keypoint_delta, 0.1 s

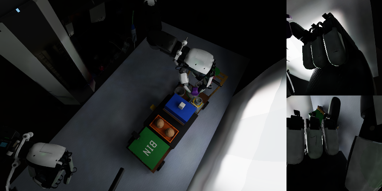R -285 569 -52, 3 94 -34, -99 0 -10, 46, tips 39 103 69, 40 33 75, 23 74 8, 39 72 -5, 53 72 -17. L 197 519 258, 2 56 -83, 94 -29 -18, 18, tips 31 -95 70, 31 -50 72, 20 -74 9, 32 -73 -5, 47 -73 -20. Camera 717, 0 91 41, 100 0 0

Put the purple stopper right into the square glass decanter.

R500500500504500501495500500t500500500i500501500m500500500r500500500 L513504496487492496519478486t500500500i500500500
